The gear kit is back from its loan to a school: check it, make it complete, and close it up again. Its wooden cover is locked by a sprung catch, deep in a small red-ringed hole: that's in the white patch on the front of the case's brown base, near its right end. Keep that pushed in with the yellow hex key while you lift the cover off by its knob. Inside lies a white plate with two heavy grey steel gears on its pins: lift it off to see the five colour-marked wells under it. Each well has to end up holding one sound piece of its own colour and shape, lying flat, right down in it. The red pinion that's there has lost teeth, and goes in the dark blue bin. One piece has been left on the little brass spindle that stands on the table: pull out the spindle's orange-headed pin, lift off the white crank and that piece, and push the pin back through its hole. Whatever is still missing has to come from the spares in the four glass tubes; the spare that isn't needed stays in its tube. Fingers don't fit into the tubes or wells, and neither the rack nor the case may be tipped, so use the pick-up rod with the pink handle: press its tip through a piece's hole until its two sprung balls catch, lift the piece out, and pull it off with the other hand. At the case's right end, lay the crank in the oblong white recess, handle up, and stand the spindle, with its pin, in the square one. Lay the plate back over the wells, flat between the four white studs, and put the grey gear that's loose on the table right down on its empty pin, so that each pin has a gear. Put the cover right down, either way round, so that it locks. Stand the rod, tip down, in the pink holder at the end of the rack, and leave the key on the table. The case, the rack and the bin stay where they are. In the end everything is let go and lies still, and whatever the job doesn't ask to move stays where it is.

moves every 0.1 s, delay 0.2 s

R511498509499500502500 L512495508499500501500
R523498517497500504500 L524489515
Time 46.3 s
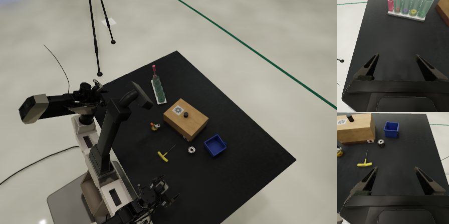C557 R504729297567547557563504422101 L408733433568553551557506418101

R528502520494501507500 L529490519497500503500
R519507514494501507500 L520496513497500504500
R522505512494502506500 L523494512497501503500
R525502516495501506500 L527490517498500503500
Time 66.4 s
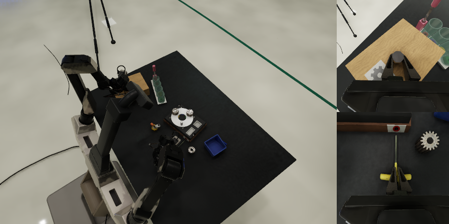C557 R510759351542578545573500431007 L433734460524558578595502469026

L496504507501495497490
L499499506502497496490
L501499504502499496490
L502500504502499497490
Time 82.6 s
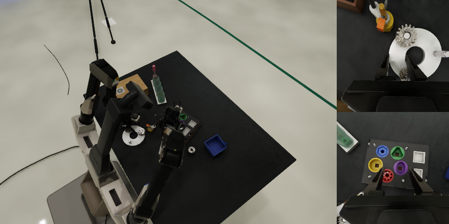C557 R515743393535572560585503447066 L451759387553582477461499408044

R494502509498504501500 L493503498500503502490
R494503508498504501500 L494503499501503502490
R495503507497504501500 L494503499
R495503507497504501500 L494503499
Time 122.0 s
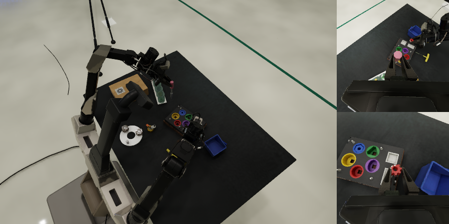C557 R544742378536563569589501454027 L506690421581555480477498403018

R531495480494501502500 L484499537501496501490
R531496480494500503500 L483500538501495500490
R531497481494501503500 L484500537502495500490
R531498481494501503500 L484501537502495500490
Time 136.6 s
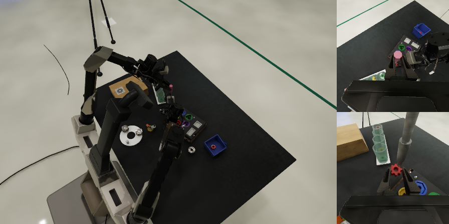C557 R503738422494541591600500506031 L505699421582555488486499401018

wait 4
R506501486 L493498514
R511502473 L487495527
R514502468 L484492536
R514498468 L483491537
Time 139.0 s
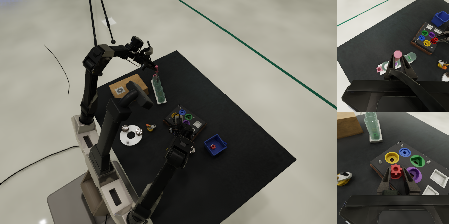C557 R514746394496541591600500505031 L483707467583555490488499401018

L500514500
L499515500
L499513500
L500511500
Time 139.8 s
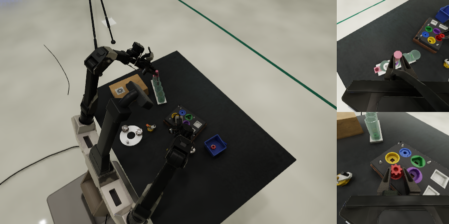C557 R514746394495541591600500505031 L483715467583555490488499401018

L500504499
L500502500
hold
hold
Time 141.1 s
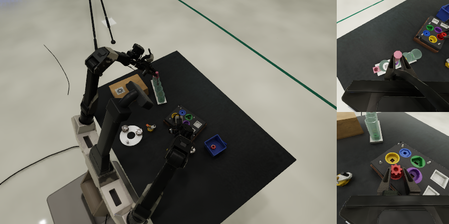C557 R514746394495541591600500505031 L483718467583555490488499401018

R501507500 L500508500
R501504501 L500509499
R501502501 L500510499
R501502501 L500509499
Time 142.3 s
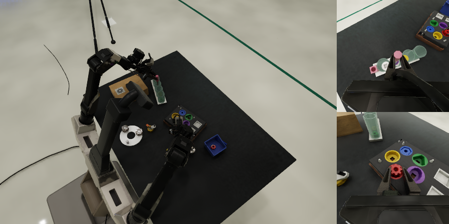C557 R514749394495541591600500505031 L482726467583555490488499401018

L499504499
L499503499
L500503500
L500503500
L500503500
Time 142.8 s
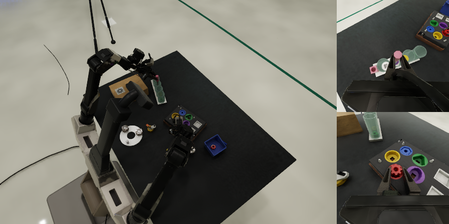C557 R514749394495541591600500505031 L483726467583555490488499401018

L499503500
L499502500
L500502500
L500502500
L499502500
L499502500
L499502500
R499502498 L500494500
R499504497 L501487501
R499503498500500500514 L502476501501500499490
R499502499500500500509 L504464501503501497490
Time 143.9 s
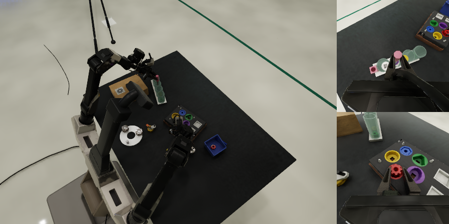C557 R514749394495540591600500505031 L483726466582556489489498401018

R498502499 L504457500503501496490
R498502499 L504451500504501495490
R498491500 L504451500504501495490
R498479501500500502500 L504451500503502496490
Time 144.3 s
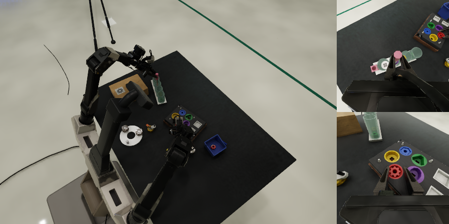C557 R515749394496540592600499505041 L483720466581558489489496401018

R496476507501500501520 L503451500503502496490
R494476514502500499520 L503451499504501495490
R493481516502500499511 L509464485504503495490
R493486514 L515476473504505496490
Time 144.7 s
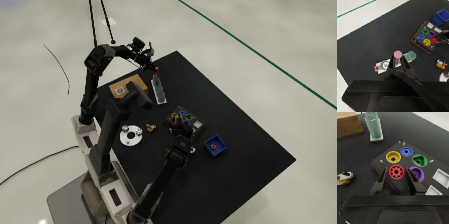C557 R513746394495543590600501505054 L483707466580558488489495401018

R494489512 L517484466501506496490
R494488512 L517484464501506496490
R494487512 L517484463502506495490
R494487511 L516485465502506495490
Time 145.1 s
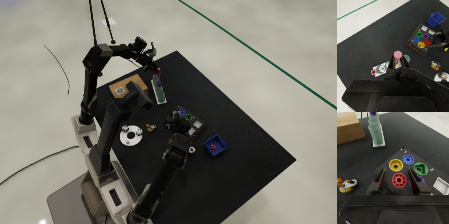C557 R511742399495542590600500505060 L487703458580558486485496401018

R494488511501499500500 L516487467502506495490
R494488512 L518489466501506495490
R495487512 L517490467501506496490
R494487512 L517492467501506496490
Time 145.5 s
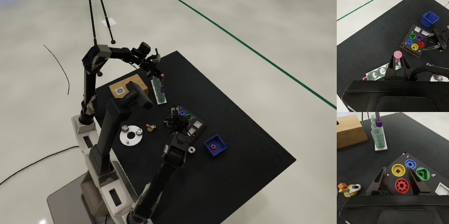C557 R508739402494543590600500506060 L493704445579559481479497402018

R494487512 L517495467500506496490
R494488512 L517494469500505495490
R494488512 L517494469500505495490
R494488511 L517494469500505495490
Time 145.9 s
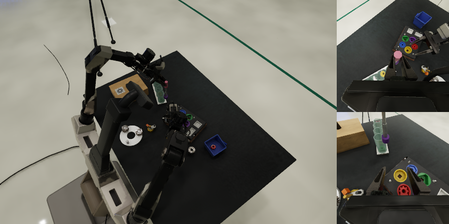C557 R506736406494543590600500506060 L499706432577559476472497404018

R494488511 L516493473500504495490
R496491508 L511491483500503495490
R498495512 L506488493500501495490
R499498515 L504487501500500495490
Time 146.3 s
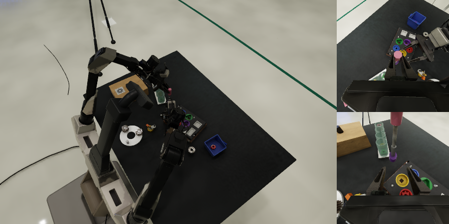C557 R504734410494542590600500506060 L504709421576559471466497406018

R499499516 L503485502500499495490
R499499510 L503485503500499495490
R499498509 L503485503500500495490
R499497509 L503485503500499495490
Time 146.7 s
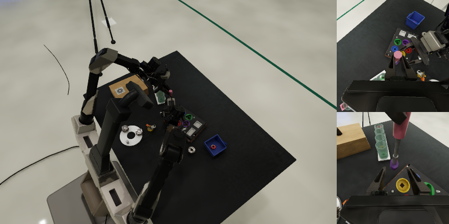C557 R504734414494542590600500506060 L504710420576559471466497406018

R499496510 L502488503500499497490
R499497509 L501491502
R499497510 L500496501
R499497510
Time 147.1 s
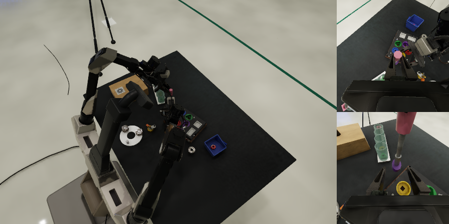C557 R503735417494542590600500506060 L505707420578556471466498406018

R499497507
R499496503
R500495502
R500495502
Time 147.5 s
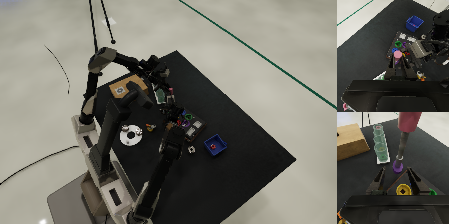C557 R503735419494542590600500506060 L505706420578556471466498406018

R500495502
R500494502
R500495501
R501496501
R501499500
hold
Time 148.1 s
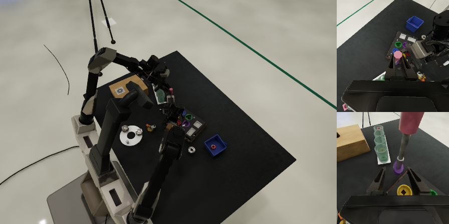C557 R503735420494542591600500506060 L505706420578556471466498406018

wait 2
R503501502500500500483
R505501503500500500483
R504501503500500500490
R502504502
R502504503
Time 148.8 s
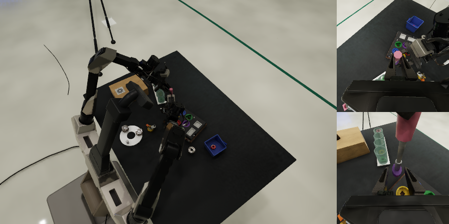C557 R504734421495541591600500506044 L505706420578556471466498406018

R502503503500500500476
R502503501500500500476
R500503500500500500487
R500503500499500500493
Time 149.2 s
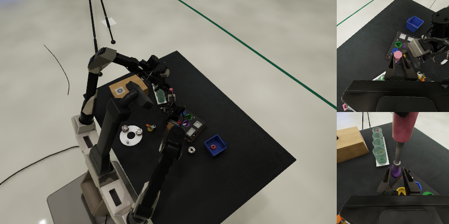C557 R504734422494541591600500506029 L505706420578556471466498406018

R500502500499500500494
R500502500500500500494
hold
hold
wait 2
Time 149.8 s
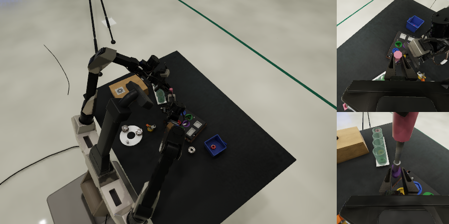C557 R504734422494541591600500506026 L505706420578556471467498406018

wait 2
R500503499 L499497500
R499504499 L499494500
R500505499 L499490500
R501506499 L500487500
R501507499 L500487499
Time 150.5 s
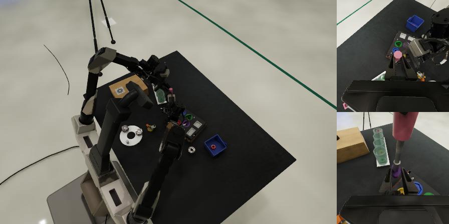C557 R504734422494540592600500507026 L505706421577556471467498406018

R501504500 L500489500
R500501500 L500491500
R500500500500499499490 L501492500
L501493499
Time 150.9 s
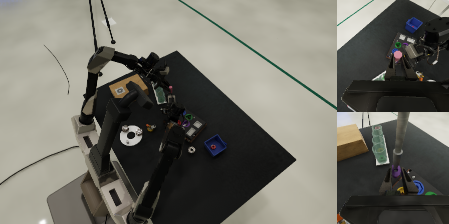C557 R504737422494541591600500506026 L505702421578556471466498406018

R500498501501500499504 L501495499
R499498501 L500498499
R499498501
hold
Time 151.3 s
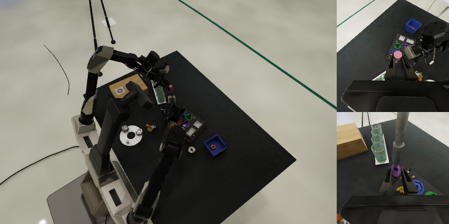C557 R504738422495541591600500506025 L505699420578556471466498406018

hold
hold
R507499492500506500500 L492496512500497500490
R514499484500512501500 L483492524500495500490
R514499483500512501500 L481490527501494500490
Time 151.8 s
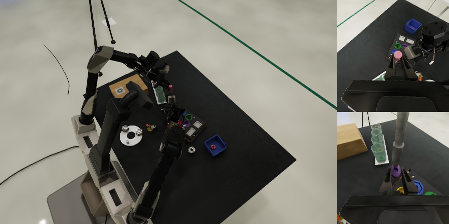C557 R505738421496541591600499505025 L504699421578556471466498406018

R515496483502512500500 L480494529501493500490
R516499481501513500500 L478499531501492500490
R513502483500511500500 L481502529501492500490
R514501483500512500500 L482508526501493500490
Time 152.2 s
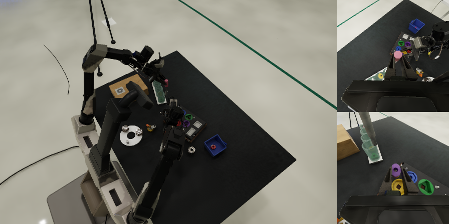C557 R510739415511541590599500488025 L497697430580556476473498404018

R515501482501514500500 L482516527501493500490
R513501484501511500500 L483519525500493501490
R513502482500512501500 L490526515500496501490
R517502479500515501500 L497533506
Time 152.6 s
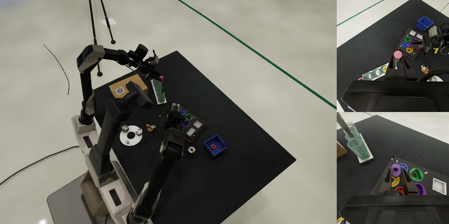C557 R516740408527541587596500471025 L491700440581556484482498402018

R513500484501511500500 L498530502
R513501483501511500500 L498532502
R516502481500513500500 L499532502
R513502484500511500500 L499529501501500502490
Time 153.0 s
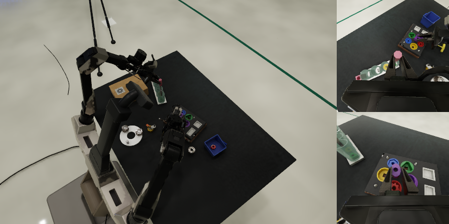C557 R521741401541541581589501455025 L489710442582555486484498401018

R512501486501510500500 L499518501
R511501486501510500500 L500507501
R511502487500509500500 L500502502
R509501489500507500500 L500501502
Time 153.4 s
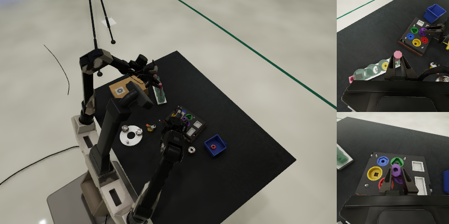C557 R526742395553541574581501441025 L489718442581557486484497401018

R506500493500505500500 L500501502
R502503497
R500505500
R500508500
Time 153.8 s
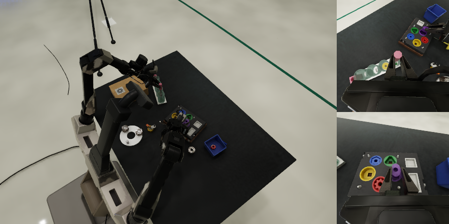C557 R529743392559541569576500435025 L489718442581557486484498401018

R499510500
R499510499
R499507500500499501500
R500505500
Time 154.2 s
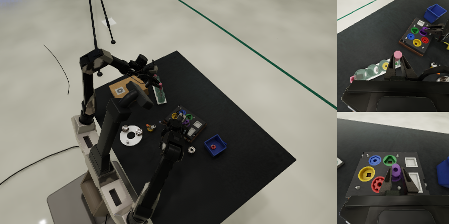C557 R529744392560540569575501434025 L489718442581557486484498401018

R501502499
hold
hold
hold
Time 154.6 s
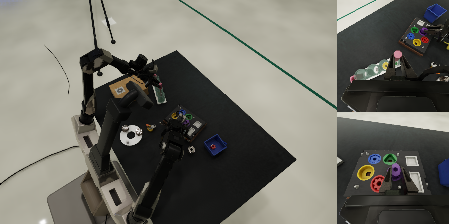C557 R529746392559541570576501435025 L489718442581557486484498401018

hold
R498502500 L500501500
R496504501500501500500 L500502501
R497506500 L500505501
R499508499 L500507500
R501507500 L499510499
R500508501 L499511499
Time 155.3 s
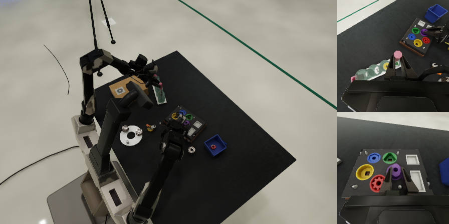C557 R529747391560540569575501434025 L489719443582556487485499401018

R501505501 L500512499
R500502501 L500511499
L500510499
L499511499
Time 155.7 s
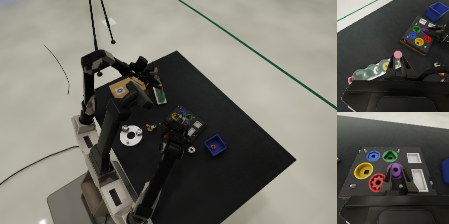C557 R528749392560541569575501434025 L489722443582556487485499401018

L499511499
L499511499
L499509499
L499506499
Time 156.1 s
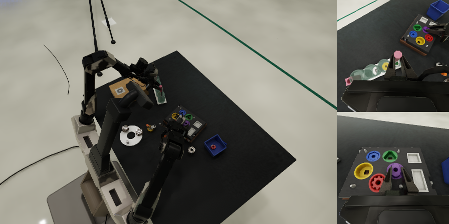C557 R528749392560540569575501434025 L489725443582556487484499401018

L499503499
L499503499
L499503499
L499503499
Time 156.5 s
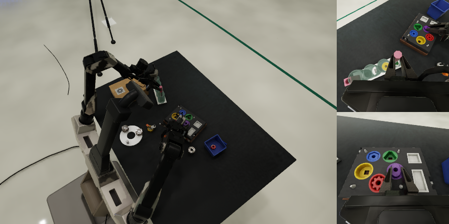C557 R528749392560540569575501434025 L489726442582556487484499401018

L499503500
L499503500
L499502500
L499502500
L499502500
L499502500
L499502500
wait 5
R500500500500501500514 L501493499
R500500500500501500509 L502485499
L504474498
L506462499500500497490
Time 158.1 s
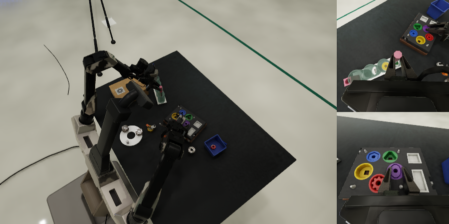C557 R529749392560540569575502434032 L489726442581557486484498401018

R499490500 L505455499501500495490
R499480500499499499500 L505452499501500495490
R488478508500496499520 L505452499501501495490
R478476517502494499520 L505452499501501495490
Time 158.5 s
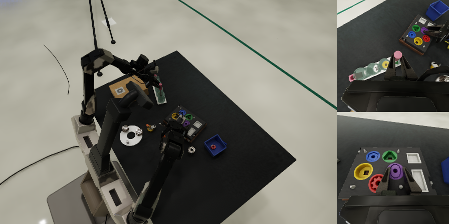C557 R528749391560542568575500434035 L489718443579560486485496401018

R471481521501493500511 L504452500502500495490
R470485521501492500500 L504452500502500495490
R473485520501493500500 L513464487502504495490
R476486518501494500500 L521477474502507495490
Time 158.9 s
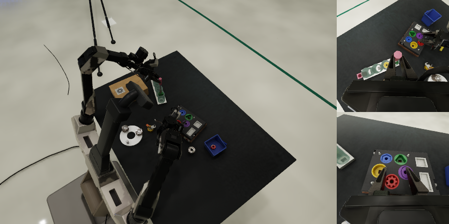C557 R520742397554542573580500440054 L489706443579560486485496401018

R482488514501495499500 L521486472501508496490
R482489514501495499500 L521496472500508496490
R479488515501495500500 L523499472501507496490
R481489513501495500500 L520499475501507496490
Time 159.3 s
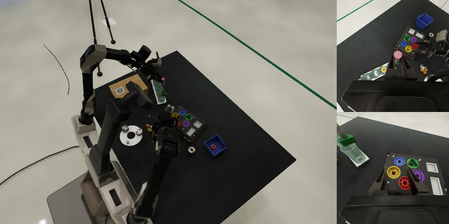C557 R511738404548542577585500447054 L494701435579559481478497402018

R481488513501495500500 L520501474500507496490
R481488514501495500500 L520502476500506496490
R481488514501495500500 L519501476500506495490
R490493508 L513497486500503496490
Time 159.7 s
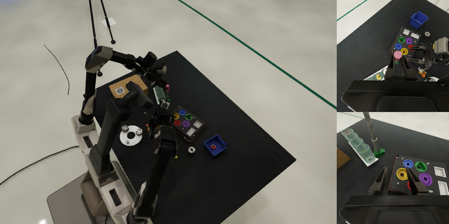C557 R503735409542542580589500453054 L501706425576559474470497405018

R501498510 L507492495500501496490
R507500513 L504489499500500496490
R508501513501501500500 L503486500500500496490
R507501508 L503486500500500496490
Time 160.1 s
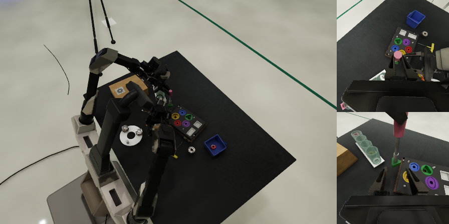C557 R499733413539542582590500457054 L504710420575559471466497406018

R505500507 L503486501501500496490
R504499508 L502489500501500496490
R505499508 L501492500
R505500507 L501496500
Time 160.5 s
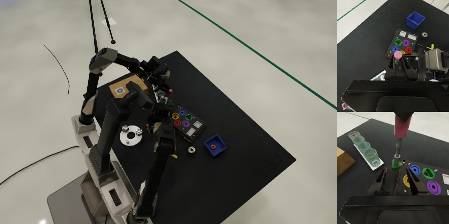C557 R501734416540542582590500456054 L505708420576558471466498406018

R505500507
R504499508
R503498505
R502498502
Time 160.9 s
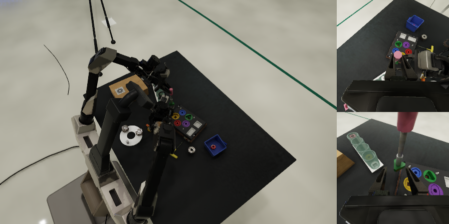C557 R503735419540542582590500456054 L505706420578556471466499406018

R502498501
R501498501
R501498501
R501498501
R501498500
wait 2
R503501501500500500494
R506501502500500500494
R507501502
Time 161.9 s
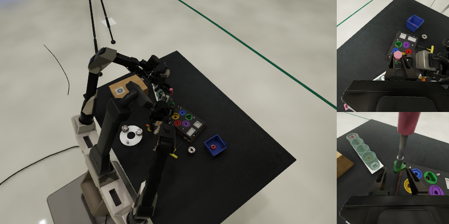C557 R503735420540542582590500456053 L505706420578556471466499406018

R506503502
R506503502500501501500
R506504502
R503502502500500500475
